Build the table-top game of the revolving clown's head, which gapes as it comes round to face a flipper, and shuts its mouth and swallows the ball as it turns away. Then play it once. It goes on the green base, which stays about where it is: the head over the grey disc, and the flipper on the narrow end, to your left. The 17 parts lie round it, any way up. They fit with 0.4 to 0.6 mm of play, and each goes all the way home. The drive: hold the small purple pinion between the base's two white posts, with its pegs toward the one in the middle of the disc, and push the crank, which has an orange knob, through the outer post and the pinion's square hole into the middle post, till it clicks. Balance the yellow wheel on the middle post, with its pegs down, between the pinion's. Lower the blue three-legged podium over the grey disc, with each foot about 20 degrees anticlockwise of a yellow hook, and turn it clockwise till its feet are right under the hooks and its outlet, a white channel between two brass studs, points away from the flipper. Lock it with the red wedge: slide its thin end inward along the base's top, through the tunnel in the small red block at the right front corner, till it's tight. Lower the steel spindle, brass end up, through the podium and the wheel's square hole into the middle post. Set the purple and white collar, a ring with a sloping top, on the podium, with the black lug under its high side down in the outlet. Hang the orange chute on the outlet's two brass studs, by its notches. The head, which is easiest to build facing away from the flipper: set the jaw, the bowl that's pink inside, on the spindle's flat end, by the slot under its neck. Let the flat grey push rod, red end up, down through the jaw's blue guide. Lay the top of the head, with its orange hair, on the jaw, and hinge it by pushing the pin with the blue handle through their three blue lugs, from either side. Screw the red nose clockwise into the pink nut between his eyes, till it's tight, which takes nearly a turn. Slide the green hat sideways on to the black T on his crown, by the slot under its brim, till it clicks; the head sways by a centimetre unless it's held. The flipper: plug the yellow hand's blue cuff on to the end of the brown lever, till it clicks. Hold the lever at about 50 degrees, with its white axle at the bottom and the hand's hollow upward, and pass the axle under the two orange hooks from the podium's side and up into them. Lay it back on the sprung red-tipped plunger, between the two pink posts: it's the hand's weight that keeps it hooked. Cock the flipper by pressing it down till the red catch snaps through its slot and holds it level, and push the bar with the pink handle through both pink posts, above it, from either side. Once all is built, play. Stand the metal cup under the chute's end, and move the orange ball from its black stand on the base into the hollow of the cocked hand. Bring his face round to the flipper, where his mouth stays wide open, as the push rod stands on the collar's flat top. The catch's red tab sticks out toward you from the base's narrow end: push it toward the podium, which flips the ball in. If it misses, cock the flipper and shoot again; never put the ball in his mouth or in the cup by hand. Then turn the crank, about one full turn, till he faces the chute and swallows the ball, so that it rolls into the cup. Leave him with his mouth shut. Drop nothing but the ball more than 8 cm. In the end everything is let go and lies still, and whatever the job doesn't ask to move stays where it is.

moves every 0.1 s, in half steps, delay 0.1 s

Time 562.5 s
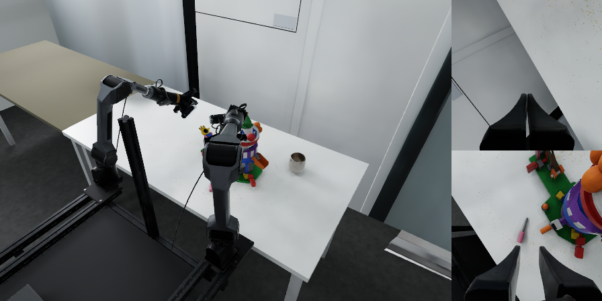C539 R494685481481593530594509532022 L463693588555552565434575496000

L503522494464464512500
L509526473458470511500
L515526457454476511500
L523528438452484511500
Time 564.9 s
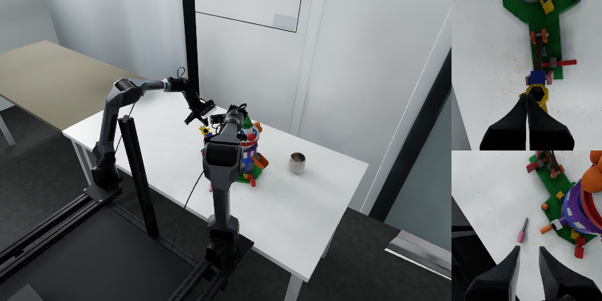C539 R494685481481593530594509532022 L477702546534594508428532439000

L502514482494506503500
L500512484494504503500
L502512484494504503500
L502512486494504503500
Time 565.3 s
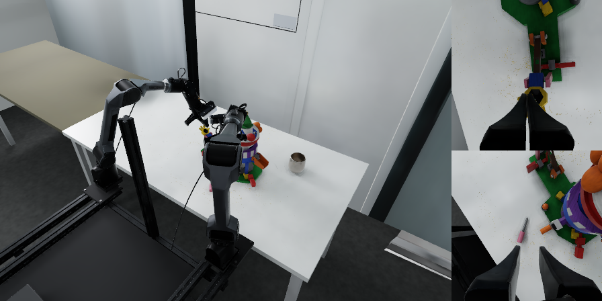C539 R494685481481593530594509532022 L477702546534594507428531438000

L501510488496504504500
L501504492
L500500496
hold
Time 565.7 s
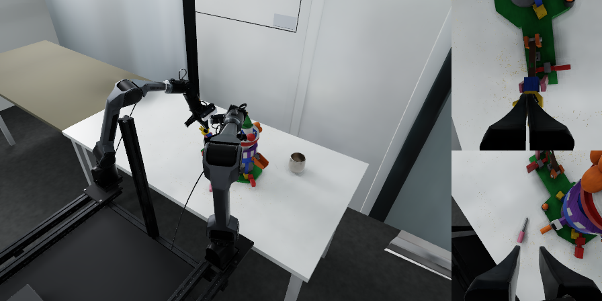C539 R494685481481593530594509532022 L477704544533594504426528439000

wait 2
L493518511
L483538522
L481546524
L481544524
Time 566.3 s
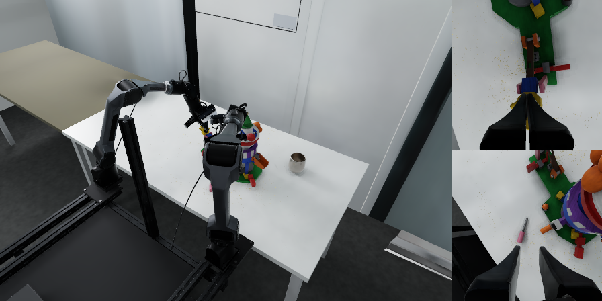C539 R494685481481593530594509532022 L476708545532595503425528440000

L486536520
L488532519
L486538518
L484544518
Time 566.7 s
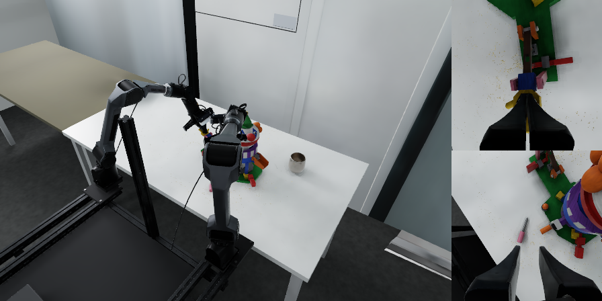C539 R494685481481593530594509532022 L474712547533594503425529440000

L484548516
L484550514
L489536511
L491530507
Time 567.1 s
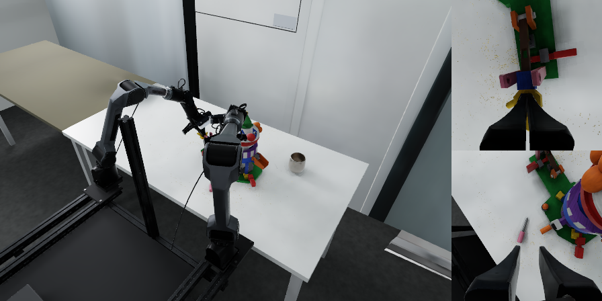C539 R494685481481593530594509532022 L472719549533594504425529440000

L493528507
L493530507
L491534507
L491532505
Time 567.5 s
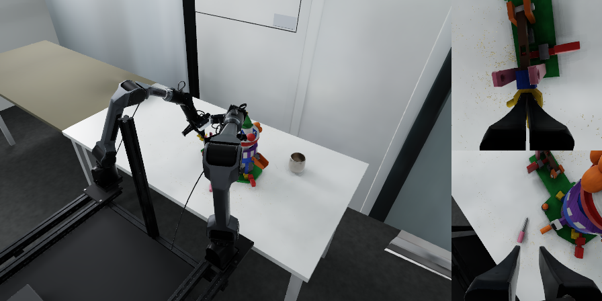C539 R494685480481593530594509532022 L472722550534594504426529440000

L492530503
L492526501
L492526499498498502500
L492526499
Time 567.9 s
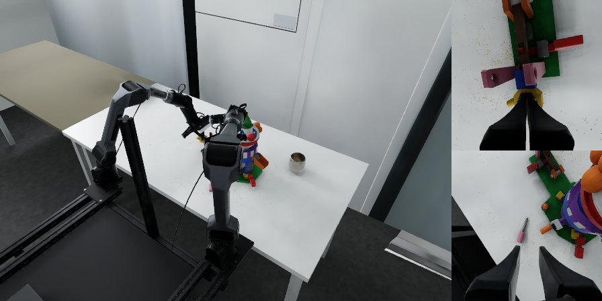C539 R494685480481593530594509532022 L472724550534594504426529439000

L492526499
L492520497
L492514497
L494510499
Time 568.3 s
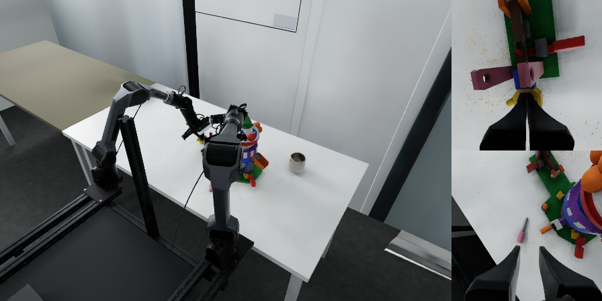C539 R494685480481593530594509532022 L471726550533594503426529439000

L494510499
L494510499
L494510499
L494508499
L494506499
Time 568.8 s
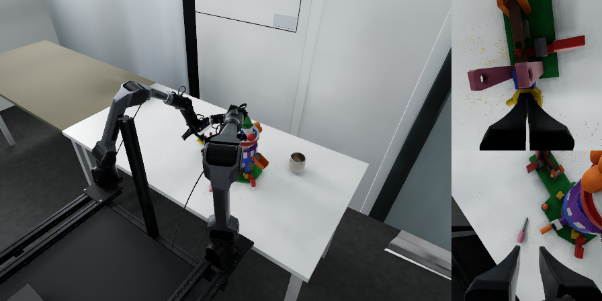C539 R494685481481593530594509532022 L471727550533594503426528439000

L496504500
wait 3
L500488502
L502478502
L504466502
L505456505
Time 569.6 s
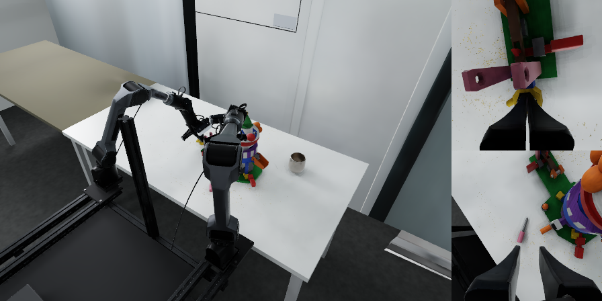C539 R494685481481593530594509532022 L471727549533594503426527439000

L504432504
L504414504
L505426505504500496500
L505450507506498497500
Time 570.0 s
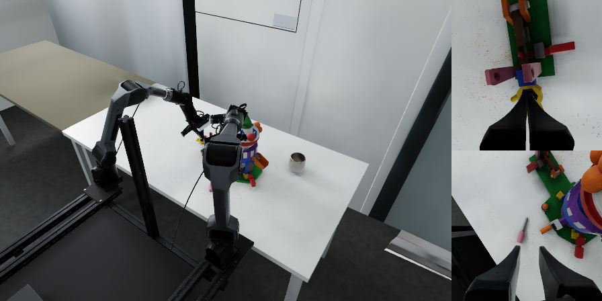C539 R494685481481593530594509532022 L471719549532595502425526439000

L503470506
L503478508
L505478507
L505478507
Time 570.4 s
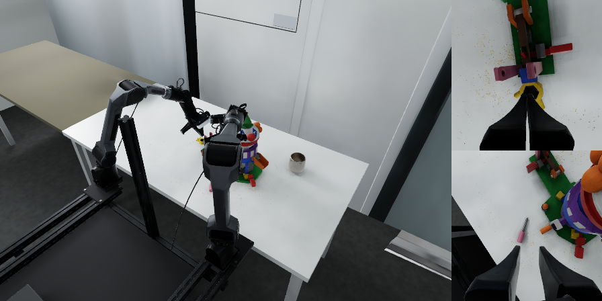C539 R494685481481593530594509532022 L471717549532595503426527438000

L505480507
L505486505
L504494502
hold
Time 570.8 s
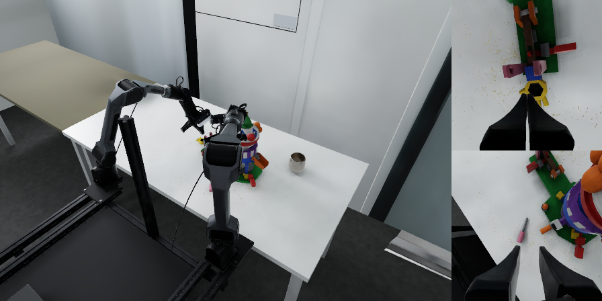C539 R494685481481593530594509532022 L471715550533594505427529438000

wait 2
L490512485
L477526471
L468538462
L468540464
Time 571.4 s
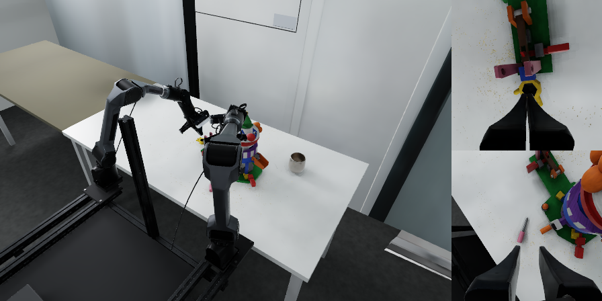C539 R494685481481593530594509532022 L468718547532595504426528438000

L479528473
L491528487
L501530494
L502534496
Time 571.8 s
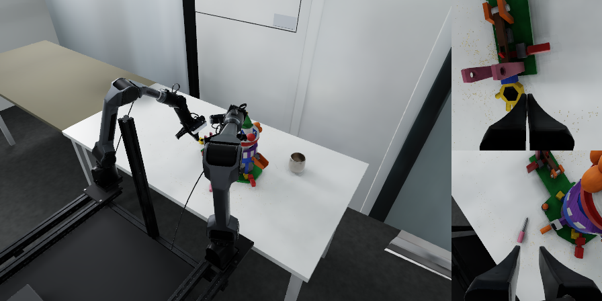C539 R494685481481593530594509532022 L465721544533594505426529439000

L501536494
L499536494
L500528500
L504522504
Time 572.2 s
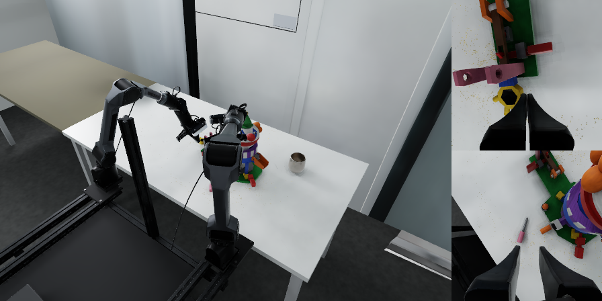C539 R494685480481593530594509532022 L466724544533594505427529439000

L504516504
L507510509
L507508509
L503510506
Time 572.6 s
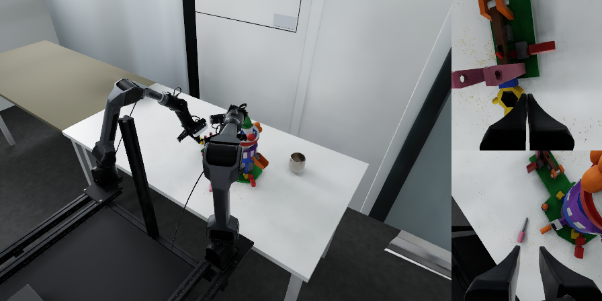C539 R494685480481593530594509532022 L467725545534594505427530439000

L500512504
L498512502
L498512500
L498512500
L498512500
L498510500
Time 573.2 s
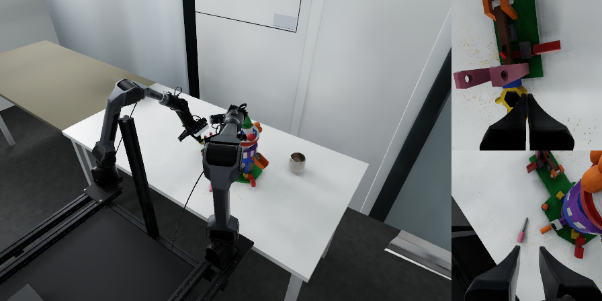C539 R494685480481593530594509532022 L467726546533594505427530439000

L498506500
hold
hold
hold
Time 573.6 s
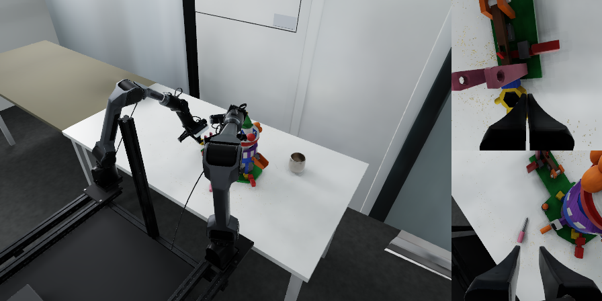C539 R494685480481593530594509532022 L467726545533594505426529439000

hold
L502500502
hold
hold
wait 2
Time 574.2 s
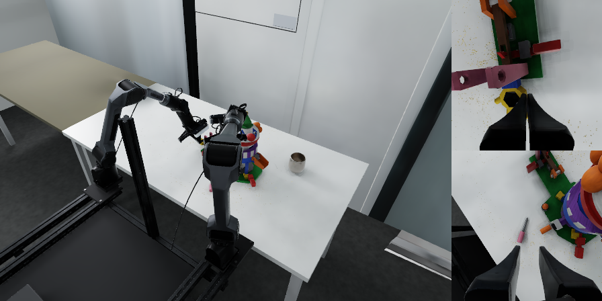C539 R494685480481593530594509532022 L468726546533594505426529439000

L495496493
L492492485
L489462487
L487432492
L489444495
L494464499
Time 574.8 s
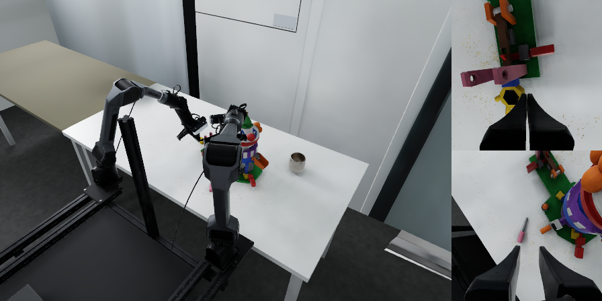C539 R494685480481593530594509532022 L466720544533594503426528439000

L496484502
L498490504
L497490506
L499490506
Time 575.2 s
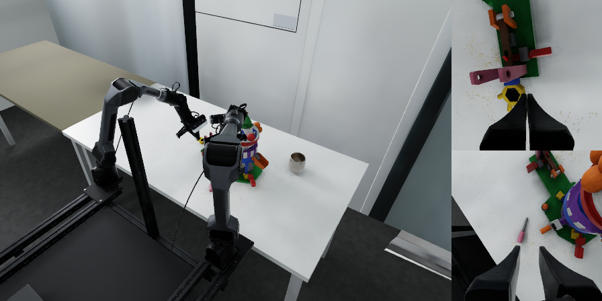C539 R494685480481593530594509532022 L466719544533594503426528439000

L500492504
L500494502
L500496502
hold
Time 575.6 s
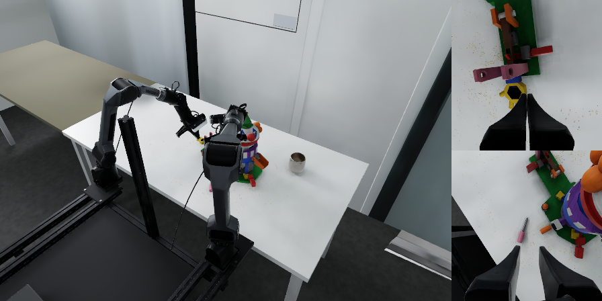C539 R494685480481593530594509532022 L466718544533594504426529439000

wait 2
R473496505507496507500
R448492510515492512500
R424500513522492519500
R410510516526492521500
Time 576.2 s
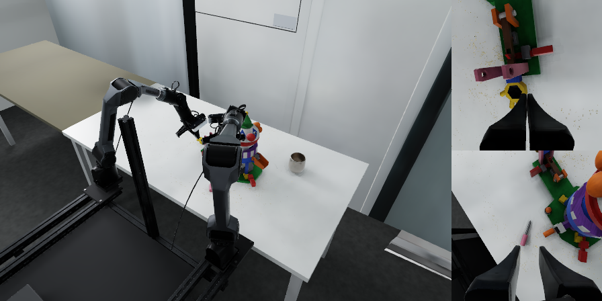C539 R489685482476591535593511534022 L466718544533594505426529439000

R412514516526494521500
R414520510528498519500
R417526506528504519500
R431524504526506517500
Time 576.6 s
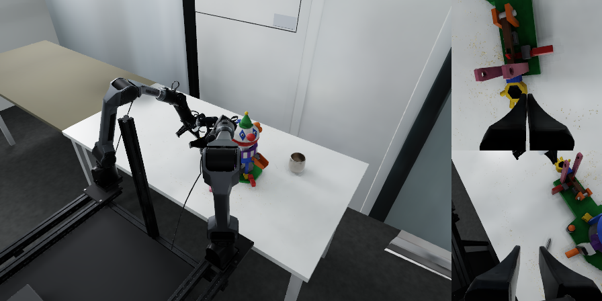C539 R474688483466582547591517537022 L466718544533594505426529439000

R449536492523514511518
R460550481523522507518
R487562470516528500508
R512568463511530491500
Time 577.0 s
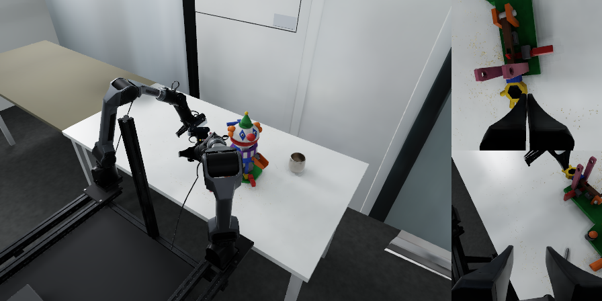C539 R466697479467574558593518531039 L466718544533594505426529439000

R528562465505528489500
R540558464504528484500
R547556463500526482500
R551556460500526480500
